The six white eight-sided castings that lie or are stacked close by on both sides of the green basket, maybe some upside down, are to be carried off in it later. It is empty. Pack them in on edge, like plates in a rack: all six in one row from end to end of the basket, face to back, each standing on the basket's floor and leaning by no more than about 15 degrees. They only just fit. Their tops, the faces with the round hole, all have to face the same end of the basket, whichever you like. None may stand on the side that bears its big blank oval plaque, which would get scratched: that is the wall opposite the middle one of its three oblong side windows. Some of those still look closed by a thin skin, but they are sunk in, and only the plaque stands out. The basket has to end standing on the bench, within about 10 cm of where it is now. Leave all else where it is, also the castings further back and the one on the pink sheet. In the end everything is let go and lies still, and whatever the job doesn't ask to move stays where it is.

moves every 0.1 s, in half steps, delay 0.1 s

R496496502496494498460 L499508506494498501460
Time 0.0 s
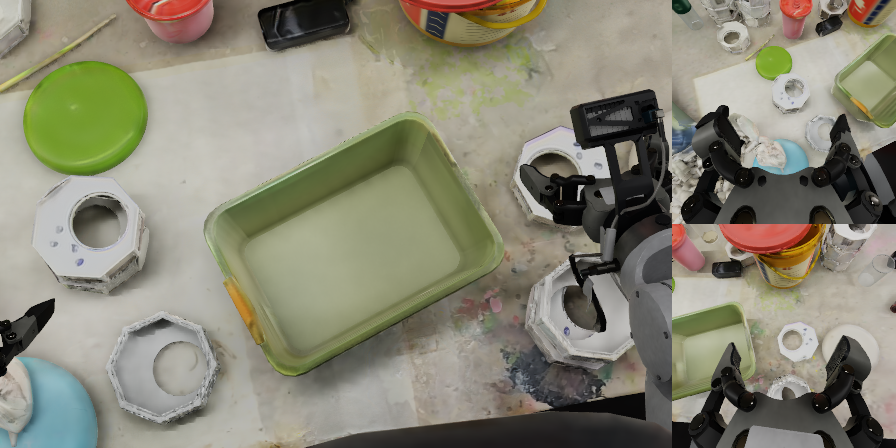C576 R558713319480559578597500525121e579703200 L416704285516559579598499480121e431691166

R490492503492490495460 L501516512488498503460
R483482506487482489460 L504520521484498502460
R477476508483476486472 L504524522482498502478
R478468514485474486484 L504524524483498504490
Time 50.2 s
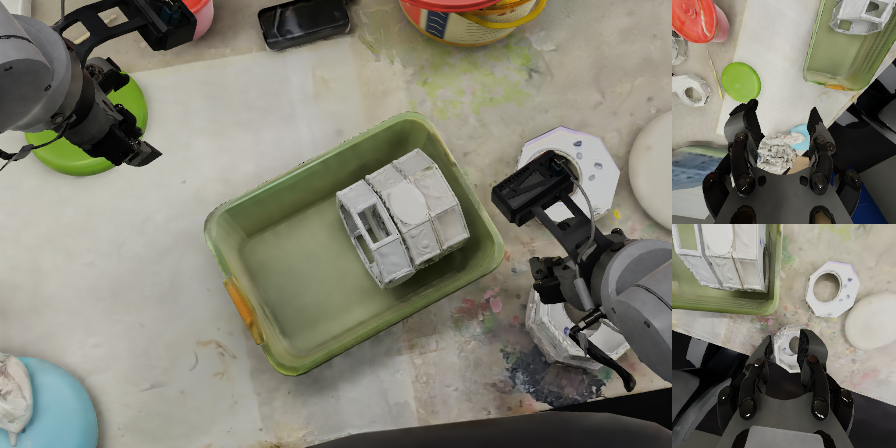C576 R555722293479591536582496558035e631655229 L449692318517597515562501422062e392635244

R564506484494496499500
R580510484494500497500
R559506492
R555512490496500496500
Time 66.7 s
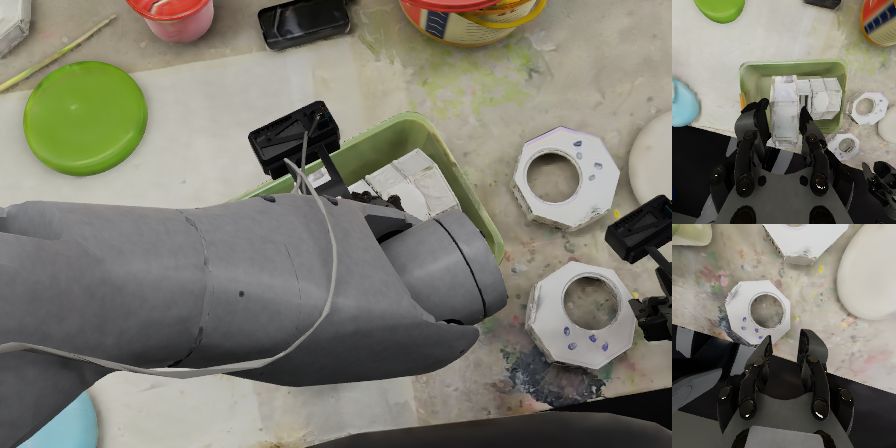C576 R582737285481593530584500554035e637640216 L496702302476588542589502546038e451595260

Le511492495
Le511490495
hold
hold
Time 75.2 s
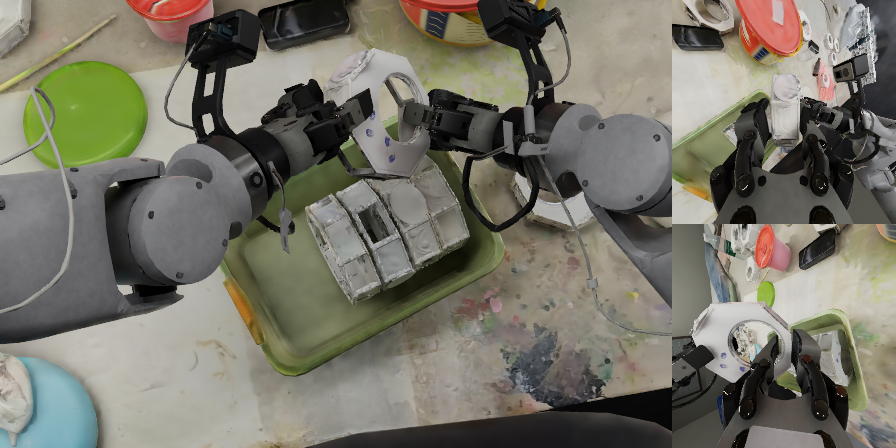C576 R515708327430557543568571516017e607681240 L499690324558555561574434489038e414602256

L504500498498502500463
R498500500500500502516
R498500500500500502516
R498500500500500500513
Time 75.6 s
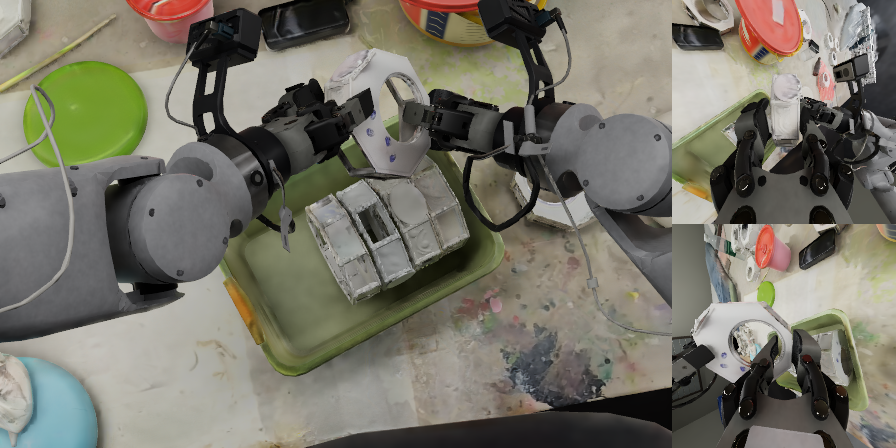C576 R515707327429556543567572517029e607681240 L500690324558555560574434489038e414602256

R502504500
hold
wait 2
R516488498
R532474497
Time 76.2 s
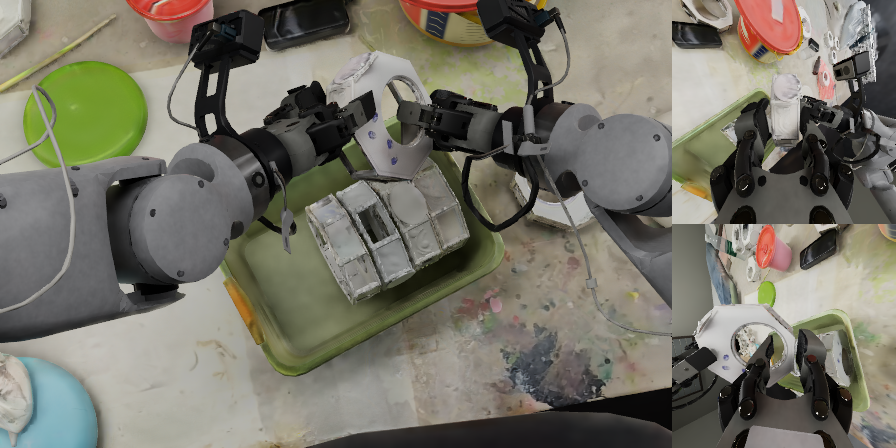C576 R515707326430556543568572516031e607680240 L500690324558555560574434489038e414602256

R552476499505492494527 L495502493497494506490
R562490500507484489527 L491506487495490512490
R565508509508478481516 L494506477495490514490
R561522512508474477500 L490508475492490517490
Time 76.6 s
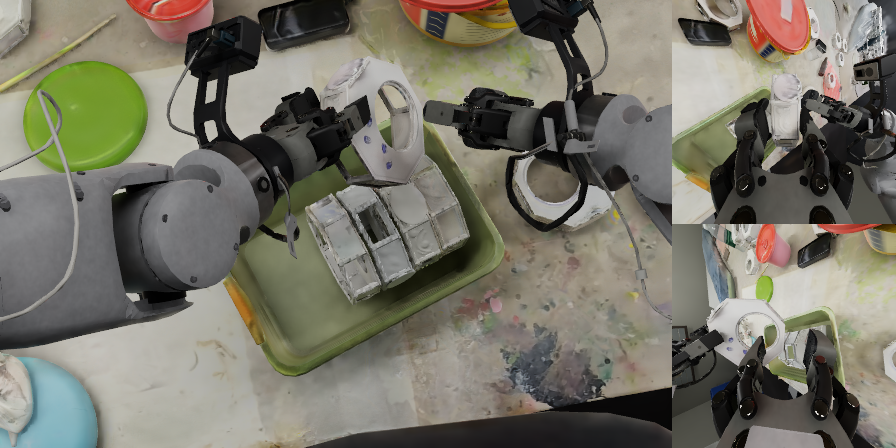C576 R524704326429559539569567525056e612676240 L498691322552560561578438495038e415601255

R557528512510474477500 L491510473490490517490
R555528512510474479500 L492508475492488517490
R555528510508474479500 L491508473492488519490
R557526510508474479500 L493508473492488517490
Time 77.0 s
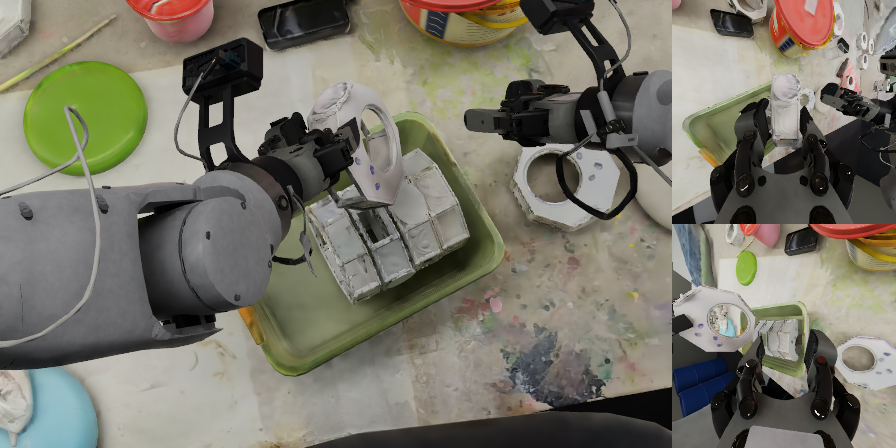C576 R536710327432567529572554545057e615671242 L496694317537570561586449507038e418597255

R555526510510474479500 L492508475492488517490
R555528512510474477500e495494514 L491510473492488519490
R553528509508474477500e492494515 L490508475492488517490e521496506
R547526511508474481500 L492508475492490517490e521498506
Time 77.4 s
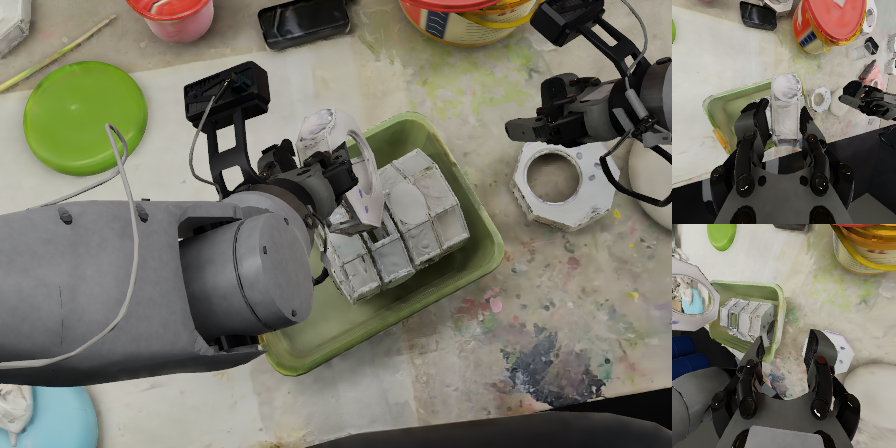C576 R549717329440577520567536565057e615668246 L493696312519579558591463520038e424594256

R547528509510472481500 L492510475490488517490
R547532509510472479500 L491512473490488517490
R545534509508474479500 L490510477492488517490
R543536508508474479500 L490510477492488519490
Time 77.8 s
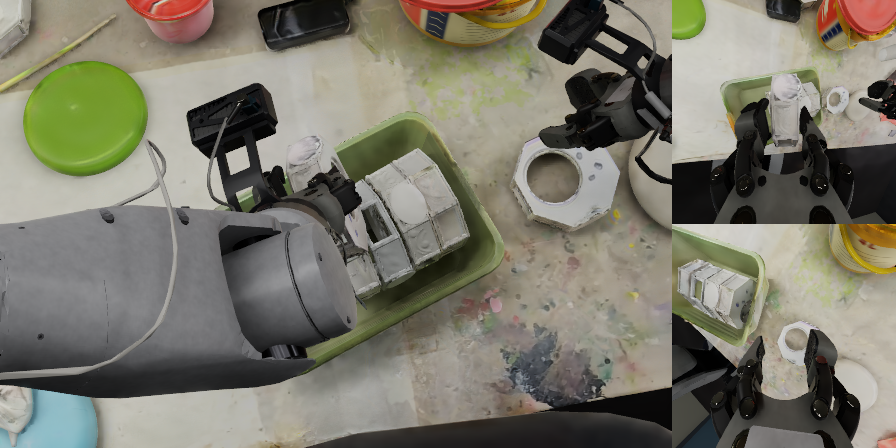C576 R559723331448584514556521580057e613666249 L490699306503585553592477531038e430593258

R542538506510474479500 L490508477492488519490
R536534506508476481500 L490506481494490518490
R522522504505484488500 L495504489497494512490
R516518506505488492500 L495504491497494508490
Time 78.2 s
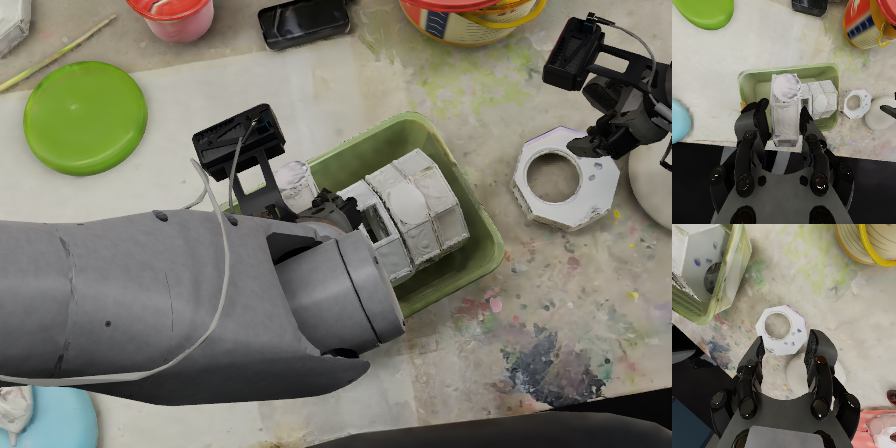C576 R566729332457590511545510589057e612666251 L489701302491587549592488539038e437593259

R518520504505486490500e501488508 L493504489497494510490
R518518502503488490500e501486508 L493504489497496510490
R520512502503490490500 L497502494497496508490
R516510504503494494500 L494502495497496506490e525488494
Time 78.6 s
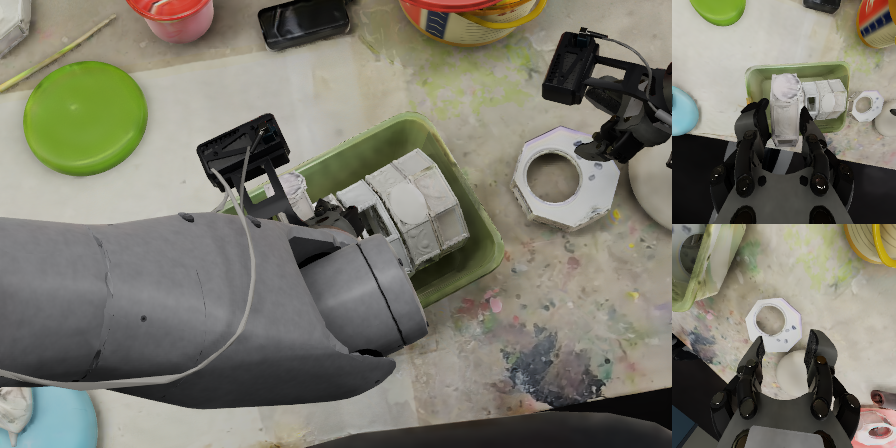C576 R570733333463592510536504593057e611664252 L487702300483588545590495543038e441592259

R508506503 Le521486492
R506506503502496498500 L494500499499498506490
R506508503502494496500 L492502495497496506490
R508508501501494494500e503488506 L493502493497496506490
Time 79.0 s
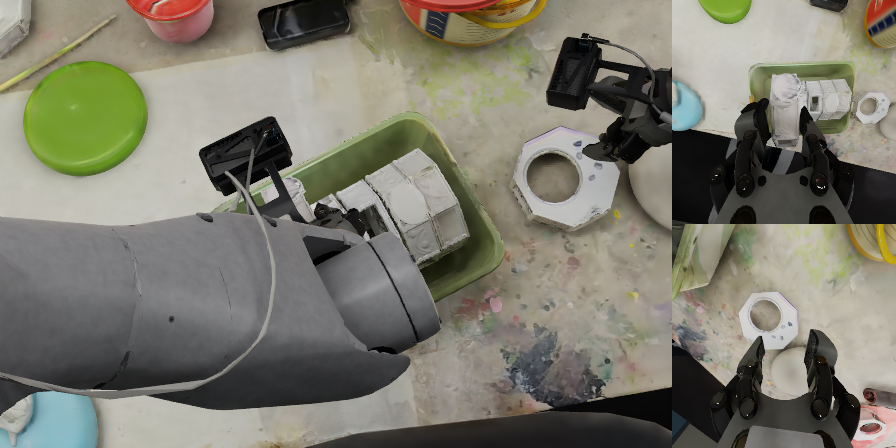C576 R572735334464593510533502594057e611664252 L487702299480588543589498545038e445591258

R506508501502494496500e503484506 L492502495499496508490
R510504503502496496500 L494502497499498506490
R510504501 L496502500e517492494
R504500500 L496500500e513490493
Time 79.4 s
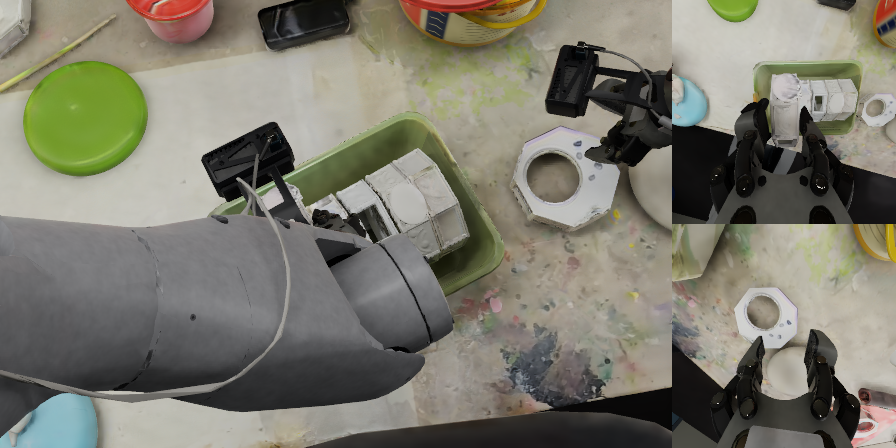C576 R573736334466594510530500595057e612663253 L487703298477588542588501547038e447590258

L496498502
L496500502
L496502500
L496500500
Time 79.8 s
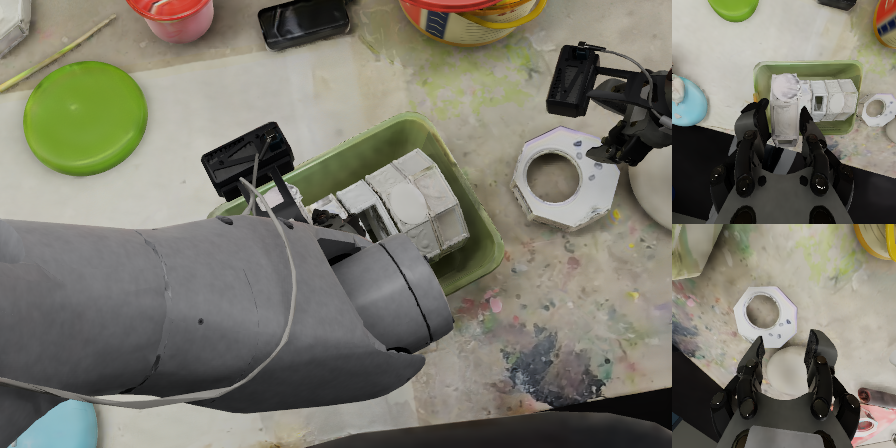C576 R573736334466594510530500595057e612663253 L487703298476588542588501547038e449590257

hold
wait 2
R492514503 L498520500
R485528507 L496542498502500496490
R471548509 L495562493503500492490
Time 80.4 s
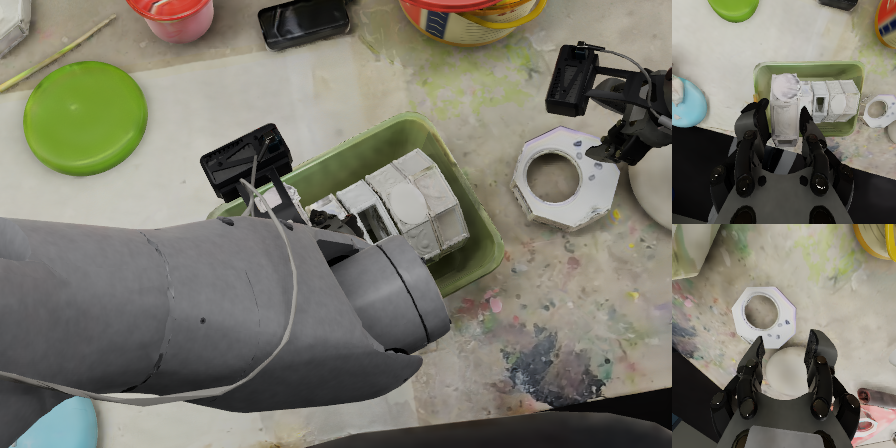C576 R572738335466594511530500595057e610664254 L486706298477587544588499547038e449592259

R465560512 L491572491503500492490
R467552509 L493560491
R478544504 L493560489500500496490
R486542503e480500516 L496566496505500492490
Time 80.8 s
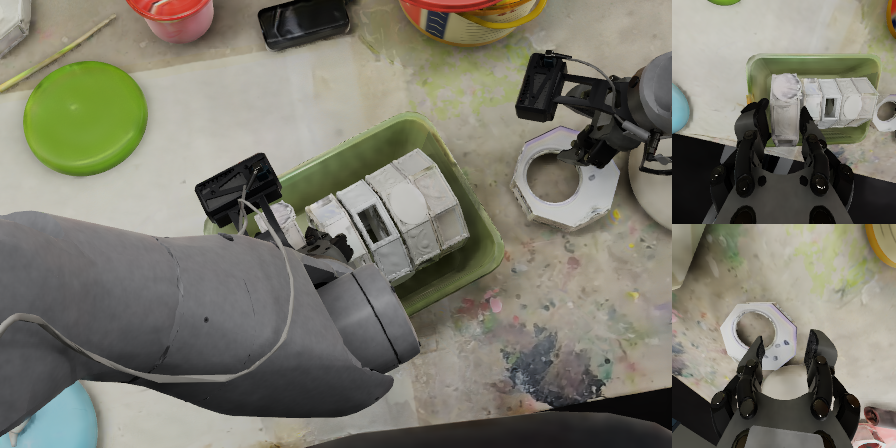C576 R567747337466594511530500595057e604667257 L485717297481587545588495547038e449599262

R490534499e487494513 L493558493
R500526500 L497546494500500498490
R500524502 L502540500
R498518500 L504532500
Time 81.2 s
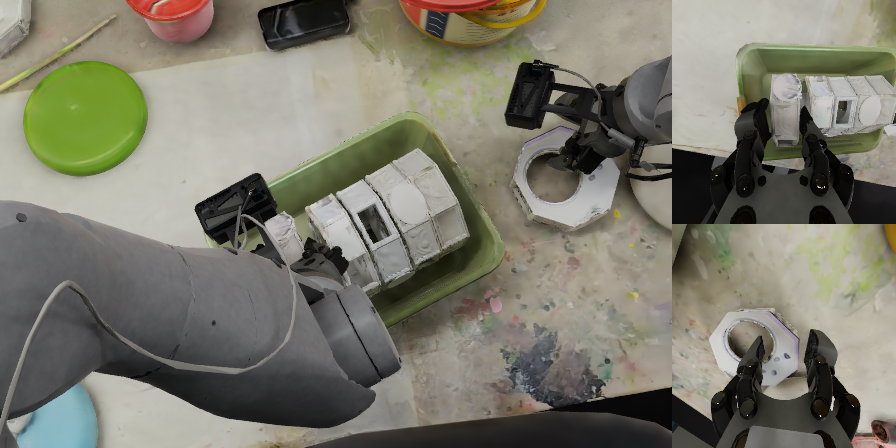C576 R566754337466594511530500595057e601667259 L485728296484587547588491547038e450607265

R498508498 L508522505
L513510507
Re503488506 L514504505
R498502498500500500460e503488506 L510500503500500498514e492508503
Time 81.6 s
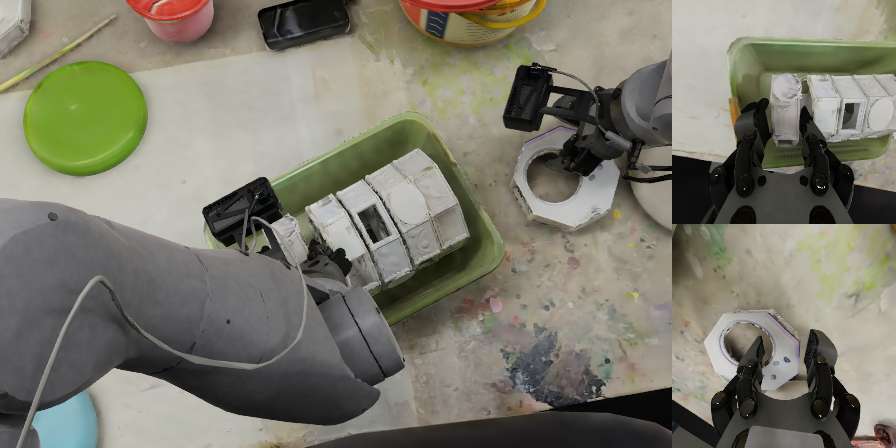C576 R565755337466593510530501595057e600667259 L486731297484587547588491547038e452611266

R504500500500498498460 L506500501500500498506e490508503
R500500500500500500460
R498500500500500500460
R498500500500500500460
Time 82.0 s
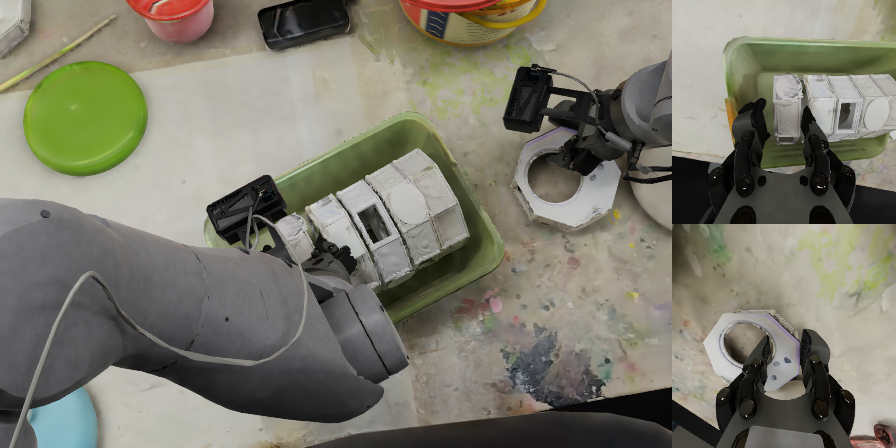C576 R566756337467594510530500595041e600666260 L487731298484587547588491547044e451612266

R498500500500500500460
hold
R498476500 L500484500
R498452500500502502490 L500468500
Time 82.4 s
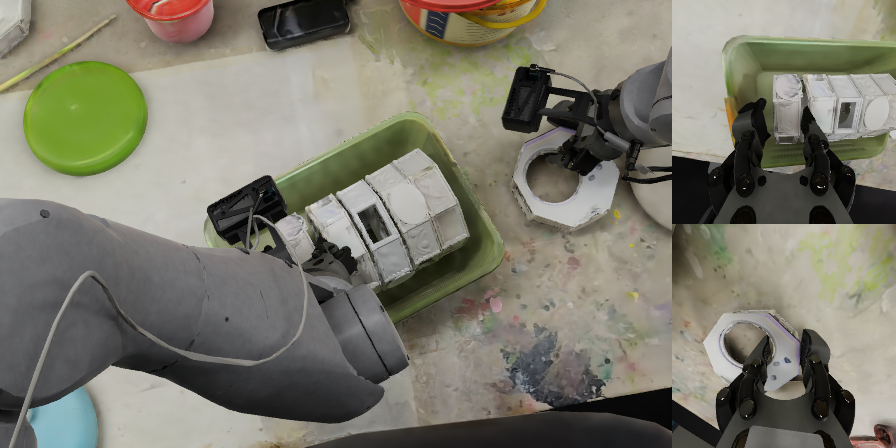C576 R565754336467594509530501595041e602665259 L487731297484587547588491546044e450610266

R496428504497514510490 L502452504502504496518
R494418503492526517490 L503446506505506492518
R492414503492530521490 L503444508507510487512
R490418503492530521490 L505444511508514483500
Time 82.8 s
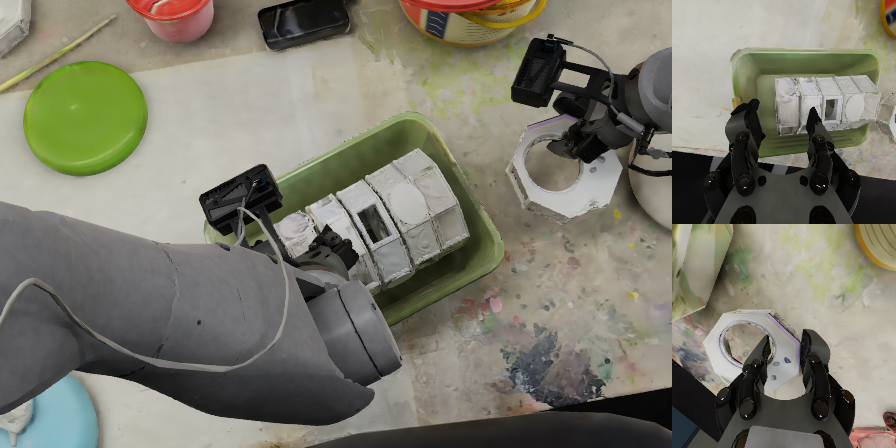C576 R562739336458590511544510589041e608662257 L488720299491586550590485542061e445603264

R486422501492530521490 L501446512510514483500
R484426500492530521490 L501448514510514485500
R476434498490528521490 L500452516508514485500
R468442495490528523490 L502450522510514483500e442476478
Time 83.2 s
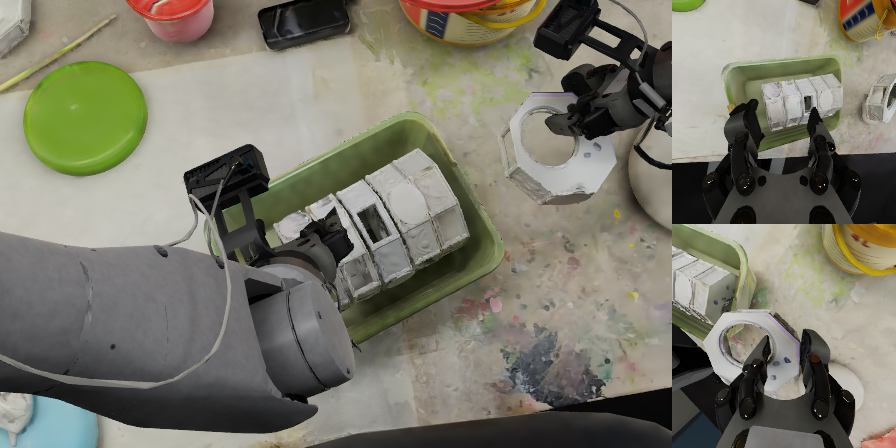C576 R558724335446583515560525576041e613659253 L489710301508583556591471530062e435596260

R456450494490530523490 L499454526510514483500e444482478
R451458491490530521490 L501456526510514483500
R439466490492528521490 L501458528510512485500
R433472487492526521490 L501460530510512485500
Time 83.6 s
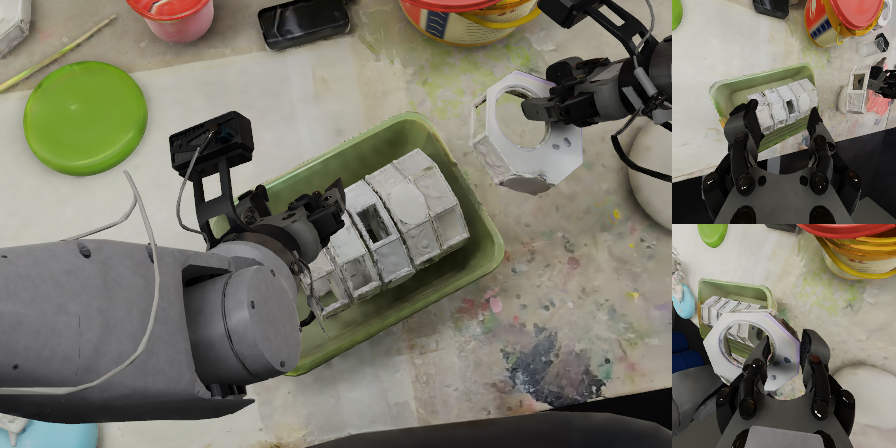C576 R547715334438575523570540559041e616660250 L490700307524576560589458517062e426592256

R457486490493516513490 L500476520505508490500
R457486490493516513490 L498478522505508490500
R442480492492524519490 L505468529507512487500
R451486489495514514490 L497476526507506491500
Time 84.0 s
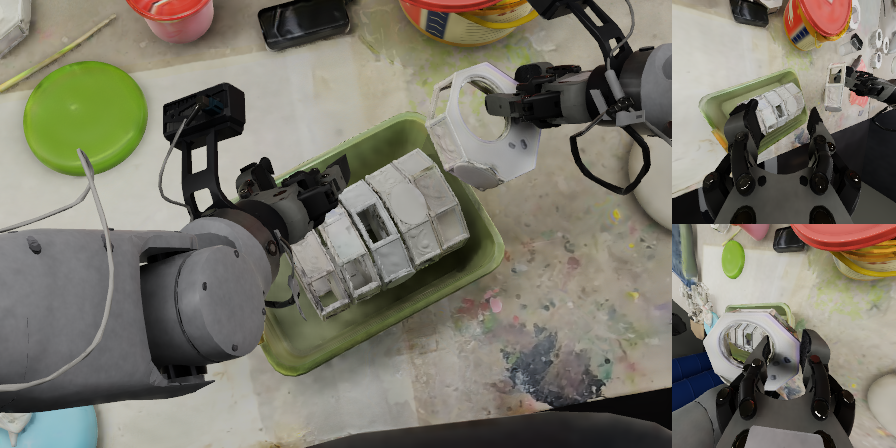C576 R536712332433568529573552544041e616662248 L491694311536571561586449508062e421591253

R451488489495516514490e489528491 L500476524507506491500
R440482494492524519490e485534490 L505472527507512487500
R445486486492516515490 L499476526505508490500
R457490490495512512490 L498480522505506492500
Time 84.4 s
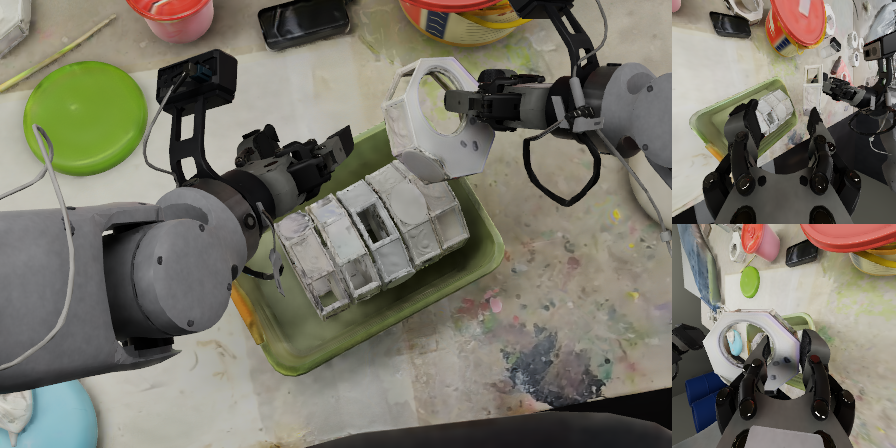C576 R527709331431564535573560533041e615666247 L492690315544565561582443501062e417591251

R460486494495514514490 L502480518505506490500
R461488492495512512490 L498482520505504492500
R467490493497510510490 L500488516503506494500
R473492493497508508490 L501490512502504496500
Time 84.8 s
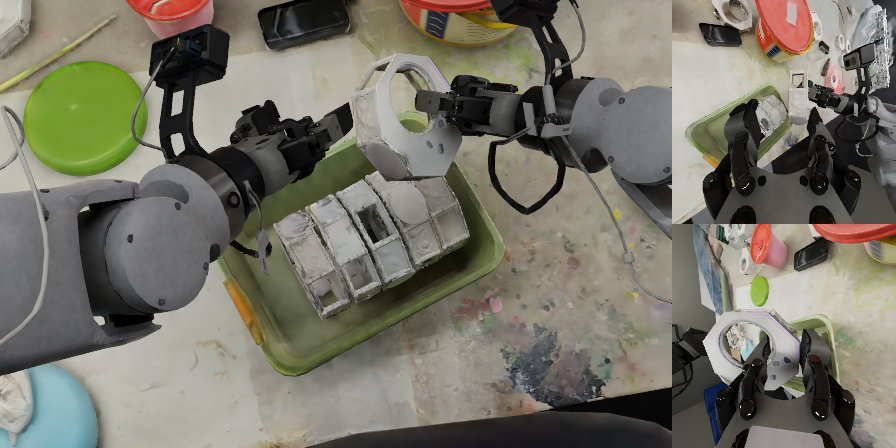C576 R520707330430560540571567524041e613670246 L492686319551561561579439495062e414591250

R479496494497506506490 L499490510502502496500
R482494496497504506490 L501490508502504496500e486508499
R484494496498504504490 L499492510502504496500e486510499
R486494499498504504490 L501492510502502496500
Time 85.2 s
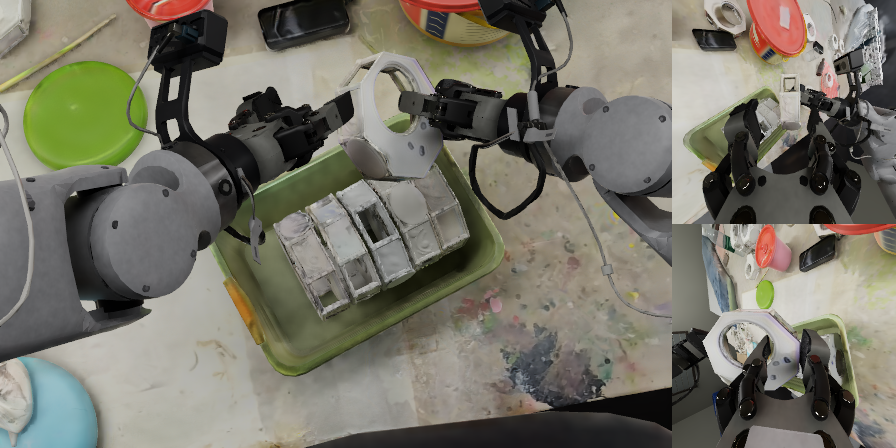C576 R516706329430558542569570519041e611672246 L492684321554558561577437491062e413592250

R484494498500504504490 L501492508502504496500
R486494499500504504490 L503492506502504496500
R488496497 L499496506
R494498499
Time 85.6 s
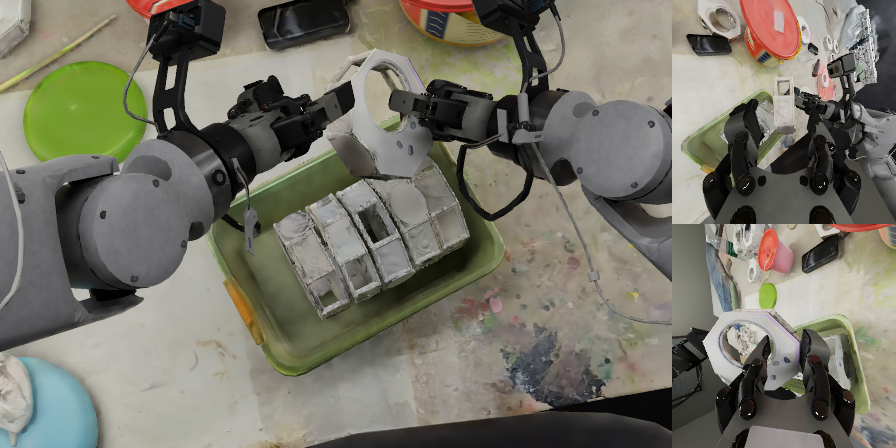C576 R513706329430556543568571517041e610673246 L493682322557556561575435489062e412593250

R498498500
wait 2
L508510501
L516518502
L526528503500500498500
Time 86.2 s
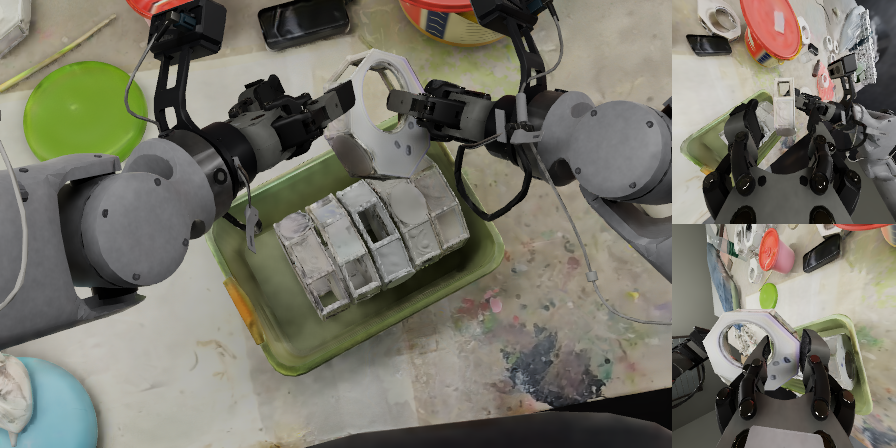C576 R513705329430556543568571517041e610673246 L494684323557556561575435489062e413595251

L530532503
L526532501
L524526502
L514514503500500498460
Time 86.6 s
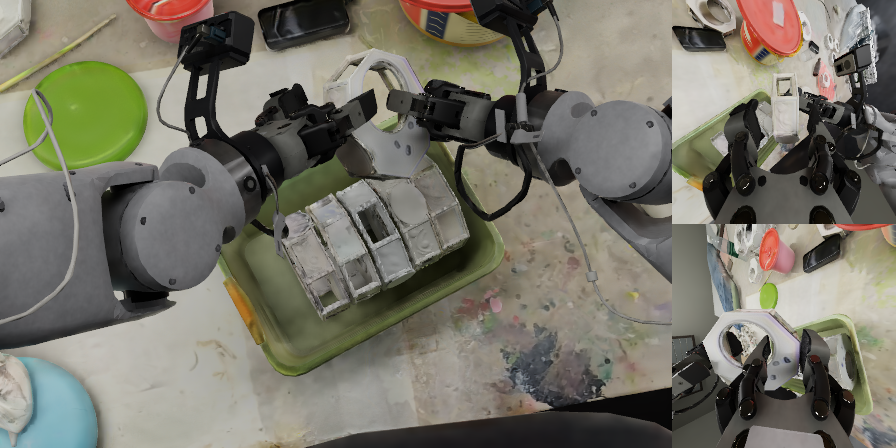C576 R513705329430556543568572517041e610673246 L499690324557555561575435489062e416598255

L506504499500500498460
L500500500500500500460
L500498500500500500463
L500498500500500500463
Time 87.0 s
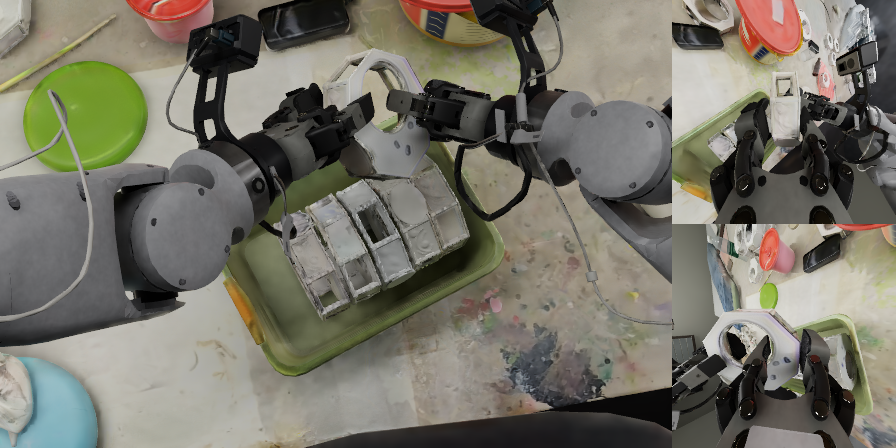C576 R513705329430556543568572517041e610673246 L500690324558555561574434489038e417599256

L500498500500500500463
R500500500500502500514
R500500500500502500514
R500500500500500500513
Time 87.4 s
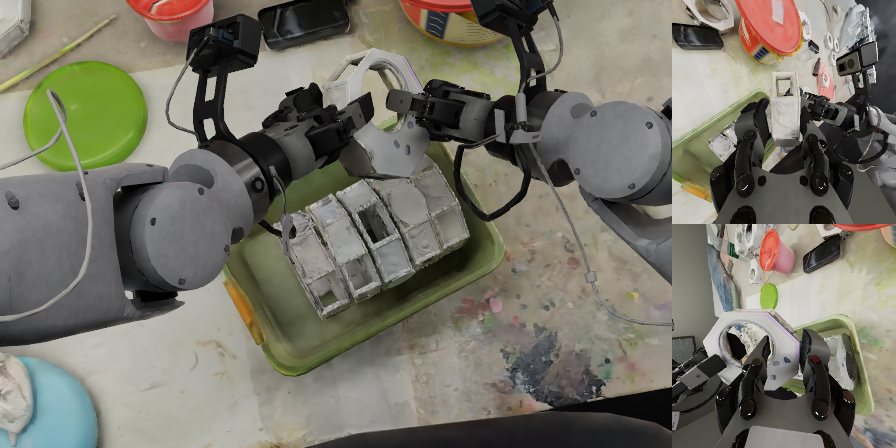C576 R513705329430556544568572517051e610673246 L500690324558555561574434489038e417599256

hold
hold
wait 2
R514488497
R528476497
